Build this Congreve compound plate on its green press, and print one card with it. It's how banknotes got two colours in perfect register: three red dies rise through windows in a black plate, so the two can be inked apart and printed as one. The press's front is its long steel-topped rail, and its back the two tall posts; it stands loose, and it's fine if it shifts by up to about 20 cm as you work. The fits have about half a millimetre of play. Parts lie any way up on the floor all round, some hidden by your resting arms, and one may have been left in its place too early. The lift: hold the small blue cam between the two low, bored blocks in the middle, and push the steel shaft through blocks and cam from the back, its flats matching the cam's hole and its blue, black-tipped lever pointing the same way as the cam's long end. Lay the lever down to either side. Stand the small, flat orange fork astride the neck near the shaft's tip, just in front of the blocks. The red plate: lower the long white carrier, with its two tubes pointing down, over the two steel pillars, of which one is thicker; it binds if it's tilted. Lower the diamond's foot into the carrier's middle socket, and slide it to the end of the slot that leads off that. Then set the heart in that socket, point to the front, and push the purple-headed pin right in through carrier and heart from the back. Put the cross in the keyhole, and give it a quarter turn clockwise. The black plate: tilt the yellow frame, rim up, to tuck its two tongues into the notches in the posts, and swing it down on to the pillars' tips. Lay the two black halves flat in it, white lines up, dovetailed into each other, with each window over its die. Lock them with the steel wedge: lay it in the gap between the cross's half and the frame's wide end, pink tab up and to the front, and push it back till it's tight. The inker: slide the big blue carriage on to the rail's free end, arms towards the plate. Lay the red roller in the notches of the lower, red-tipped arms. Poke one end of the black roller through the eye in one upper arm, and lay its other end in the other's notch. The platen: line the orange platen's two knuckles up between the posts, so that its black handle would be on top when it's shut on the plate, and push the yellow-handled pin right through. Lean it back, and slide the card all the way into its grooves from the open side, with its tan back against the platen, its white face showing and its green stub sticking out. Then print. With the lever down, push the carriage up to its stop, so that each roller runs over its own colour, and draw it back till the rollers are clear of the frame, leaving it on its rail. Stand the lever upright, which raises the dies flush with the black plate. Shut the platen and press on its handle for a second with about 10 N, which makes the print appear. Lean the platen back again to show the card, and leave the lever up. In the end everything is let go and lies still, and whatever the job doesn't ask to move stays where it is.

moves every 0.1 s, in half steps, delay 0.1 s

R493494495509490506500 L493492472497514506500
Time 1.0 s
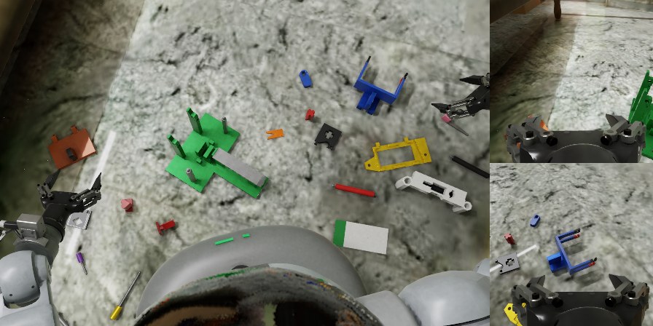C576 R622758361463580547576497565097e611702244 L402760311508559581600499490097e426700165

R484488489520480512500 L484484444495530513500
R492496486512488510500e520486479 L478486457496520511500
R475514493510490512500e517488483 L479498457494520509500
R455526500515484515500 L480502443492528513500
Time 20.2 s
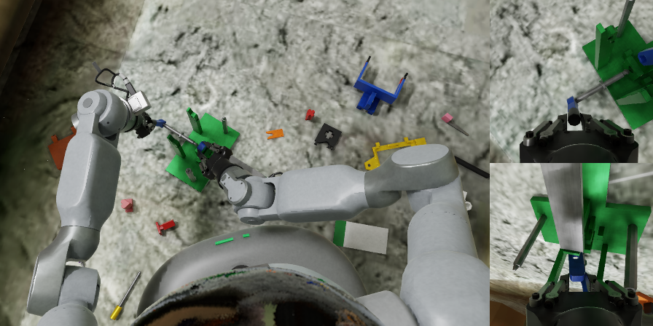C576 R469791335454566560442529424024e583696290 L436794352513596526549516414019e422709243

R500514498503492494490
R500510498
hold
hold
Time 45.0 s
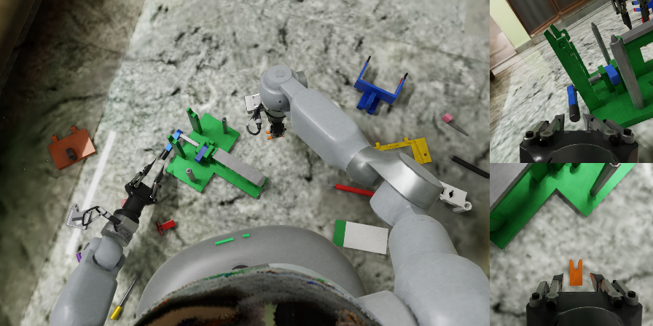C576 R519809352500600500481500598041e572704284 L440805328534535587574547452027e416711201

R496500501
R495500503
R495498503
R496498501
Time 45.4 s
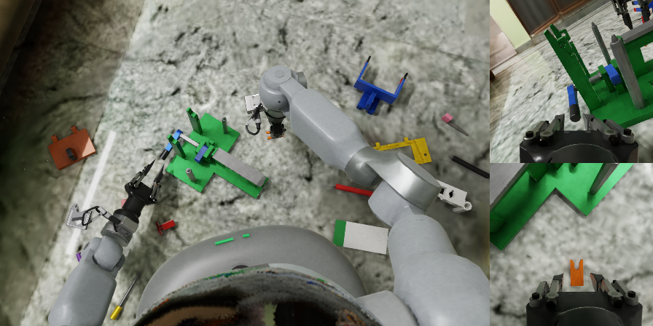C576 R519810352500600500482500598041e571704284 L440805328534535587574547452027e414710202

R496498501
R496498501
R498498502
R498498502
R496498501
R496498501
R498498502
R496498501
R494518501
R494538501502498502500
R494544497
R497540495
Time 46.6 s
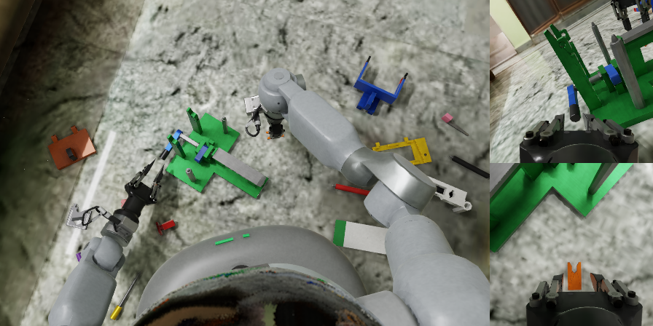C576 R519814352500600501481499598041e569704284 L440805328534535587574547452027e414710202

R494524497500500500492
R494510499500500500492
R496502499500498502494
R496502501
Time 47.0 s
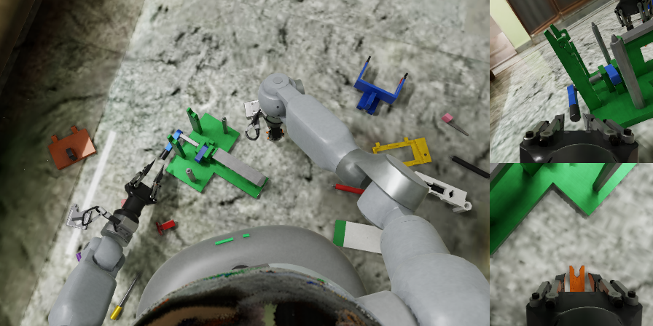C576 R519818352499600500481499598035e567705284 L440805328534535587574547452027e414710202

R498502502
R498504502
R496502501
R494502501
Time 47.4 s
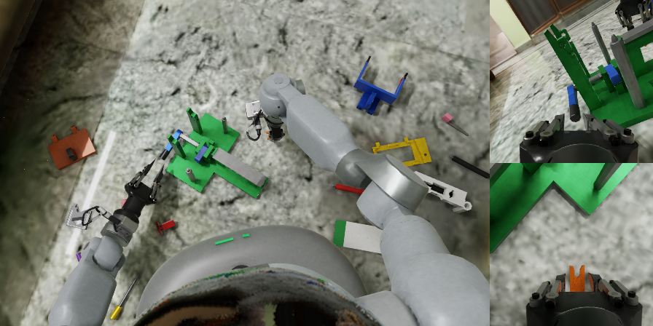C576 R519819352499600500480499598034e566705284 L440805328534535587574547452027e414710202

R494500501500500500492
R494500501500500500492
R496500501500500500468
R496500501500500500472
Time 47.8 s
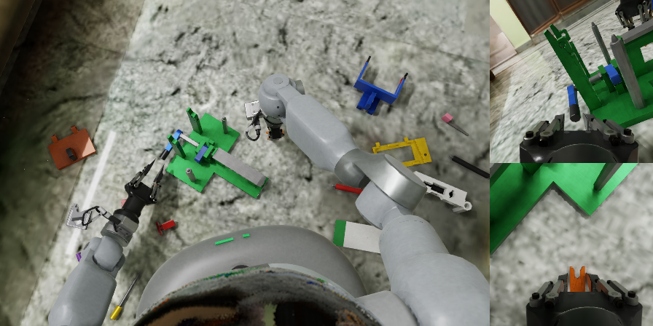C576 R519820352499600500481500598026e566705284 L440805328534535587574547452027e414710202

R496498501500500500478e505494507
R496498501500500500478e505494507
R502500502502498498478
R502488502
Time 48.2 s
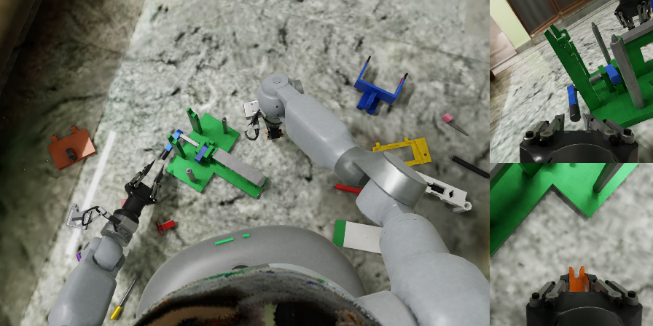C576 R518820352499600500481500598023e566704285 L440805328534535587574547452027e414710202

R500474500
R498452502
R498436502
R497456504
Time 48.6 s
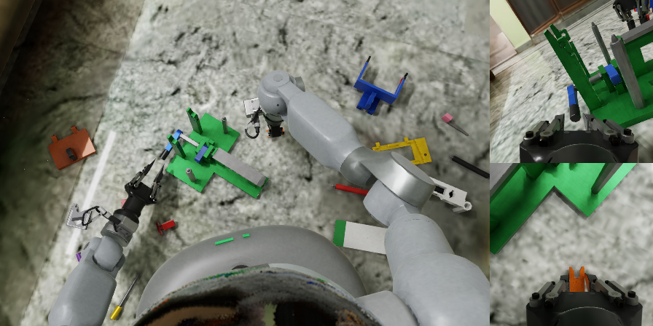C576 R519813351500600500481500598023e570704285 L440805328534535587574547452027e414710202

R497484504
hold
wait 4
R493480495493496515490 L493486480510504510500
R483458491488494530490 L489472459521510520500
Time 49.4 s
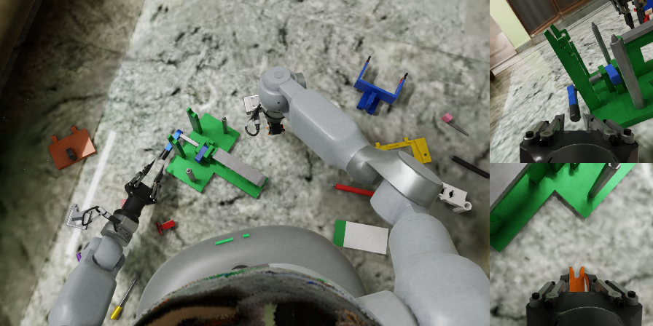C576 R517809351497600500480500598023e573703285 L440804327534534588573549453027e414710201

R485448495487496534490 L487458439524510523500
R479448490487496534490 L491444439525510521500
R474456487488496532490 L498438445523508519500
R478462490489498526490 L499438453519506516500
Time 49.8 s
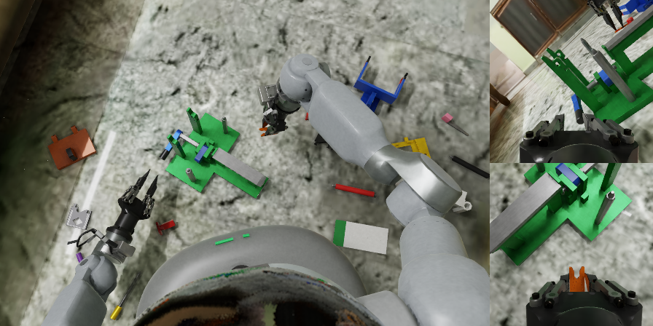C576 R512800348474596489475504597023e580702284 L438795317535525590561567458027e409706192

R479468490490498522490e517488507 L500444457516506513500e462462466
R478470488488500522490e515488509 L499440461516506513506e458460472
R484472489488500520490 L503438460517506515506
R480472488488500522490 L508440457516504513500
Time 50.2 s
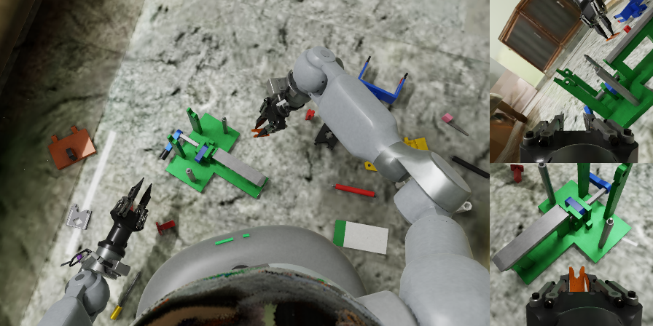C576 R507793344458589480472508596023e583701284 L437783308536517592552578465030e402698185

R476470487488500522490 L505438460516504513505
R474470485486502522490 L505432464517504515500
R468470484486502522490e504490509 L504434466517502515500
R468470484486502522490e506488511 L506434467517502515505
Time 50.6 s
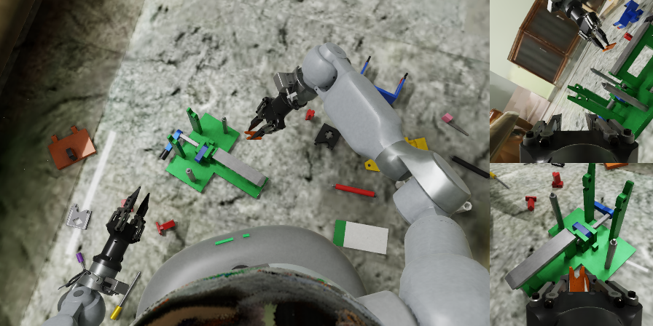C576 R501786340445578472471513595023e582701284 L438771300537510592542587474036e398691178

R477474483486502520490 L508432469519502516500e475460479
R479476484486504520490 L507436473518502514500
R467468482481506523490 L513432474519502516500
R458460476476506528490e491498506 L515424474525502521500
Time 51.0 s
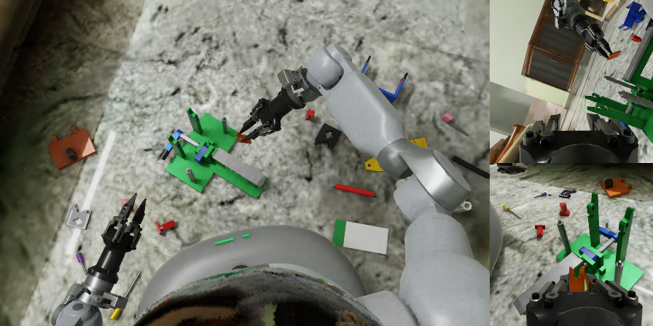C576 R495780336433566465470518594023e582700285 L439758294537502593531594485040e394684173

R452458475474508528490e491500506 L515426485526502523500
R462466473475508524490 L515438495526500523500
R456462472473512523490 L516452511526498523500
R455460471471514523490 L516466523527496521500
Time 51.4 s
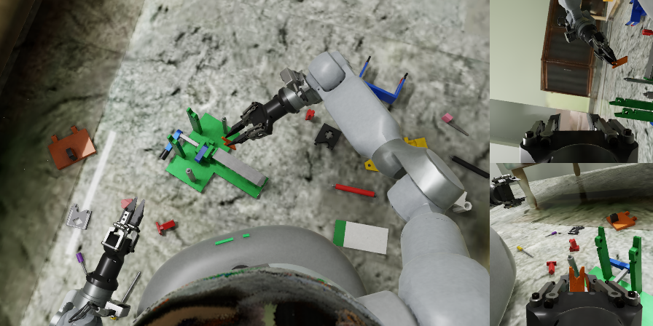C576 R486771331420545460471529591023e580701285 L443745291538492592514599503040e392680171

R454458475471514523490e494510487 L508482520516498511500
R453460477471516523490e498510487 L499496508
R460470472470514517490
R461470468469516515490
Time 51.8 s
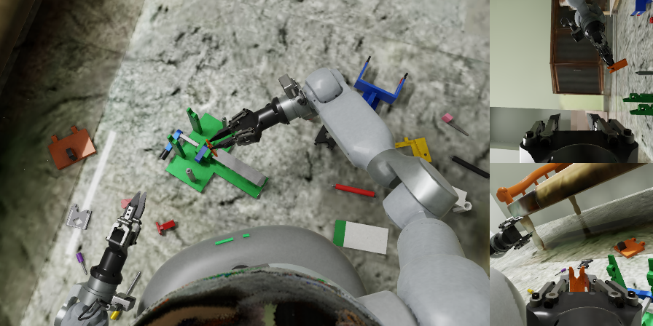C576 R477763326410522462474544586023e578704281 L444741294538486592507599512040e395683171

R454460473469518515490
R454460475469518515490
R455460477471518515490e514516460
R457460478469520513490e518514457
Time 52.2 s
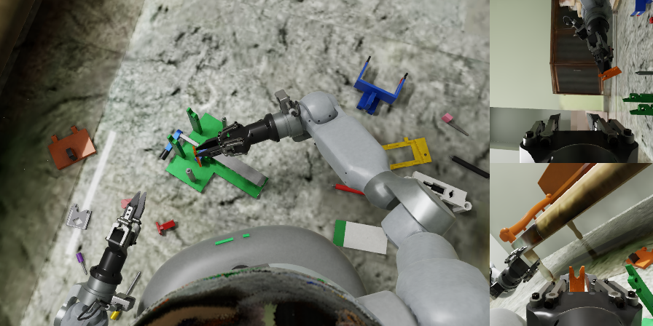C576 R468756320404505471480561577023e579710272 L444741294538486591507599512040e394683171

R465470471468518506490
R464470473468518506490
R465462481471520505490
R463460483471520505490
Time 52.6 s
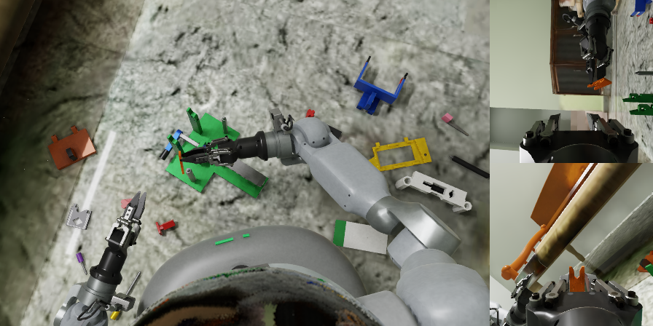C576 R461750315401496485487577563023e582713260 L444741294538486591507599512040e394683171

R465462481469520504490
R466464484469520502490
R481474490484512501490e514502468
R485474495486512501490e519498477
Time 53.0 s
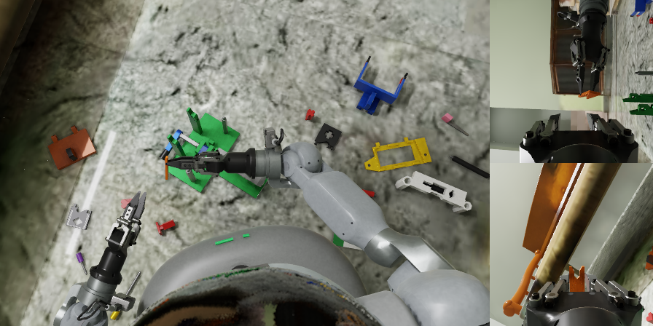C576 R454745311400493499493589546023e582717246 L444741294538486591507599512040e394683171

R485484493480514496490
R483484483480512498490
R485478493484512499490e514498478
R487482502484512499490e521494494
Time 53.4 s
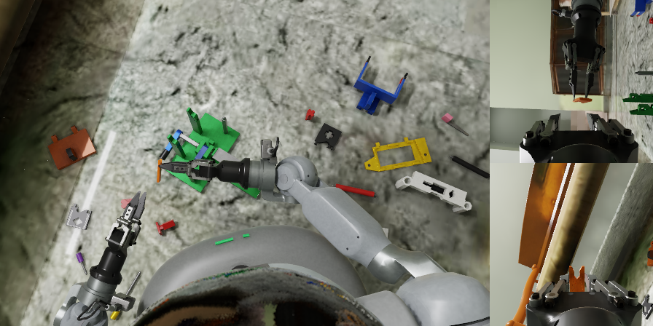C576 R451742310401495509499594534023e584717239 L444741294538486591507599512040e394683171

R490490490486508497490
R490494490486508497490
R491488494478512496490
R490484498471518493490e515494474
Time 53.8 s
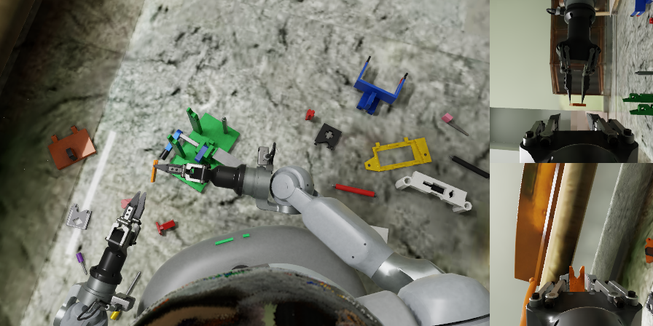C576 R449741309401500517504597522023e586716236 L444741294538486591507599512040e394683171

R494484499482512497490e526490501
R498492491
R500502500
R499498504
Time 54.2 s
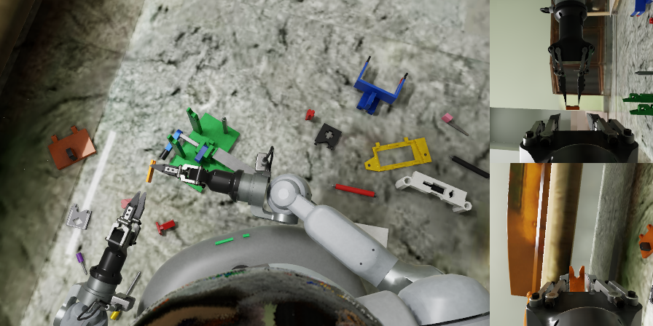C576 R448740308403504523507599512023e589715233 L444741294538486591507599512040e394683171

R501498504
R501498504
R501500504
R501500504
R501500504
R499500504
R501500504
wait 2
L510496514500496500500
L515492527500494502500
L519488530500494500500
L514490525
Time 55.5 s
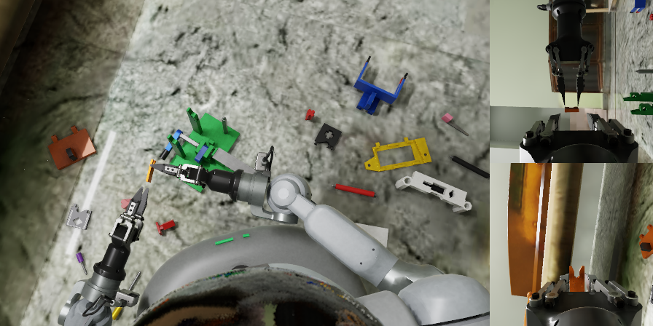C576 R448739308403504523507599512023e589715233 L446741297536487592506599512040e395684171

L508496520
L507498518
L507498516
L508498512
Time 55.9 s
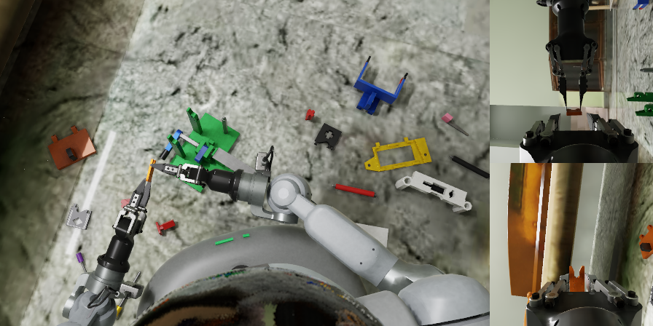C576 R448739308403504523507599512023e589715234 L447740301535486593506599513040e396686172

L506498509500498500494
L507500507500498500494
L507500507500500498495
L506500509
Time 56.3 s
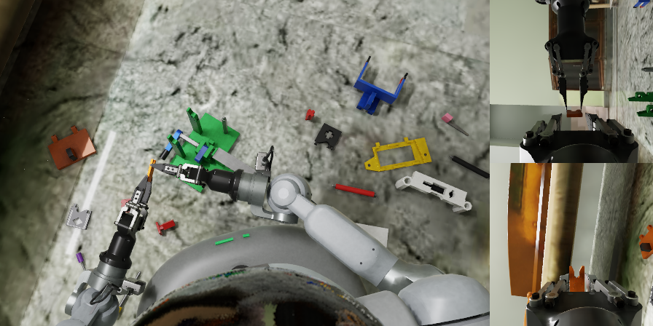C576 R448739308403504523507599512023e589715234 L448739303535486593506599513035e397687173

L503502505498500500466
L504502501498500500466
L502500500500500500477
L502500500500500500478
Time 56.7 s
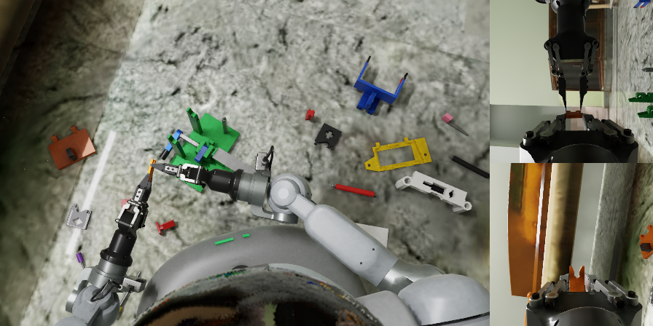C576 R448739308403504523507599512023e589715234 L448739304535486593506599512023e397687173

L502500498500500500478
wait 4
R500500500500500500514
R500500500500500500514
R500500500500500500512
R498500500500500500505
hold
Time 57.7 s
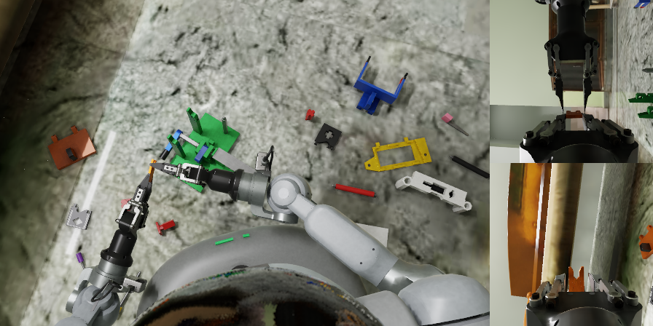C576 R448739309403504523507599512035e589715234 L448739304535486593506599513023e397687173

hold
hold
R511498496
R521498494
R539496489
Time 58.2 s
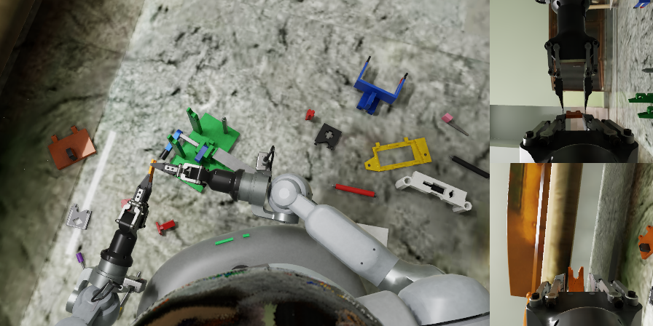C576 R450740308403504523507599512036e590714234 L448739303535486593506599513023e397687173

R547496486e557474509
R549496487e562470516
R546500484
R553510488500496498500 L502494502489500504490
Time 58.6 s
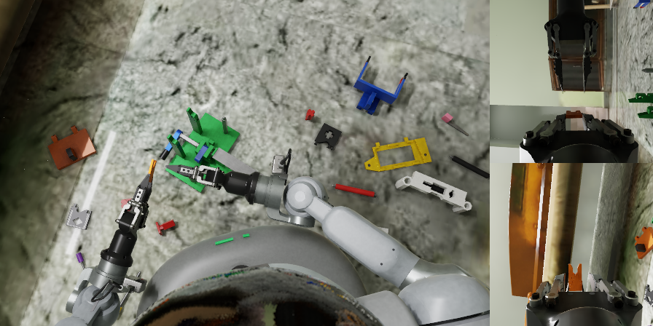C576 R458739307403504523507599512036e599710234 L448739303535486593506599513023e396687173

R564524496499494496500 L503490505480502508490
R568530505498494491500e556462529 L505478505480504508490
R563540510498492489500e551462542 L507482507480504508490
R559546511498488489500 L510490510480504510490
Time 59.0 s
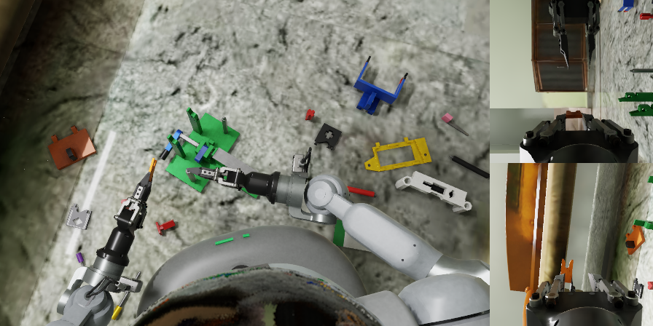C576 R470743307402507520509599511036e608705237 L449739304536501593500600499023e391680172

R557552511496488489500 L512490512480504510490
R556552517496490487500 L514496513480504508490
R554554518496488487500e524470557 L515500515480504508490
R552552518496488487500e522468565 L515504517480504510490
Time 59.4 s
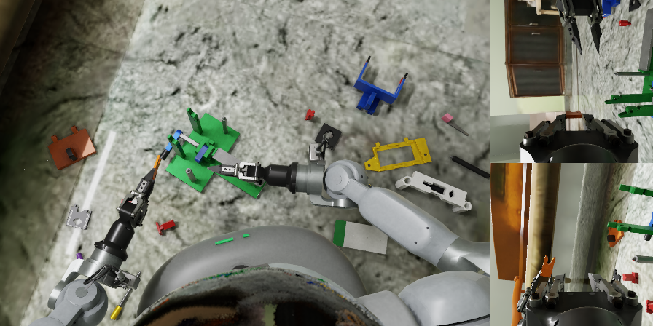C576 R480752310402514512516598511036e613700245 L451740306538519591493598483023e385673174

R552560516497488485500 L516504521480504510490
R550562513496488487500 L518510524480504510490
R547558519496488489500e502480555 L518512522482504509490
R549558521494488487500e500476563 L518518522480504508490
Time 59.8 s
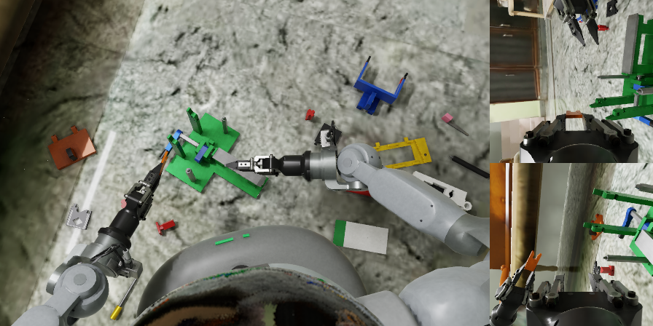C576 R490762314403522503523597511036e615696255 L454743310538535586485594468023e383672178

R552562518495486485500 L520524524478504510490
R548562513496488487500 L522520524480506508490
R545560521496490487500 L524524525480506508490
R543560520494488487500e476486561 L523530527480504510490
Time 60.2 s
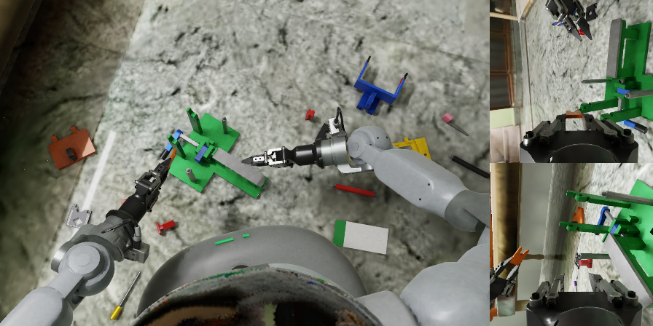C576 R499773318405531494530595511036e613693266 L458749313537551577478586454023e383677184

R541556522494488487500e475480571 L523530527480504508490
R545562519497488485500 L522534526480504508490
R546566513495486485500 L519538528478504510490
R541562518494488487500e447492563 L522536526480504510490
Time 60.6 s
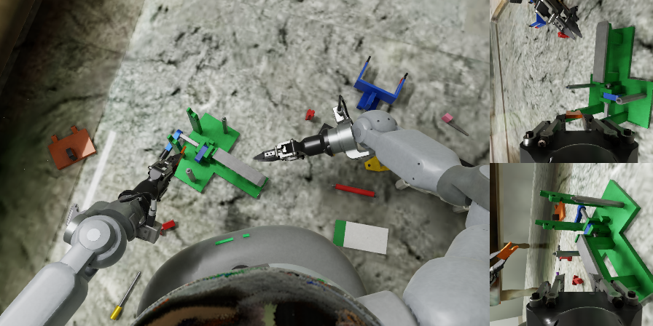C576 R508783323409539485537592512036e608691277 L463756318535565567471576441023e387687193

R524540511498492491500 L523544531477504512490
R511522494497496495500 L527556531471506513490
R501506492 L517536528480504508490
L515538527480504508490
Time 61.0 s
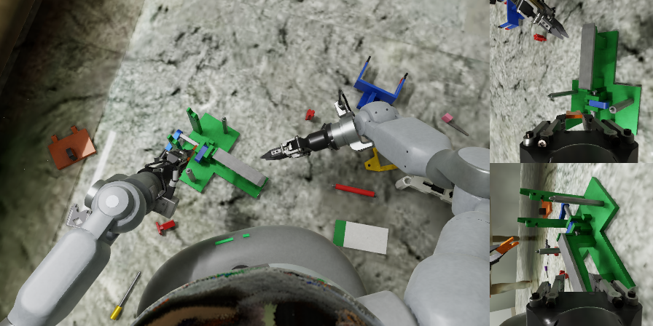C576 R512790326412543481541590512036e602689285 L468765323532578553463562431023e394697207

Re501482518 L520556524473506511490
Re500478522 L518536526482504507490
R506506491 L510542522480502510490
R506506489 L514558521471504515490
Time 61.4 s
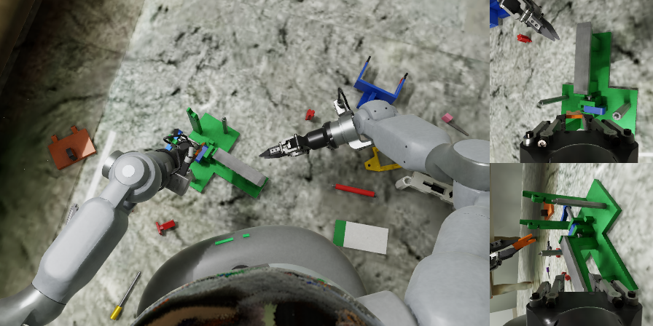C576 R511789326411542481541591512036e601688287 L471774327528587540458548423023e401703222

L525558529467508514490
L512556523469506513490
Re499484518 L503538517480502508490
Re496480522 L500534510480502508490
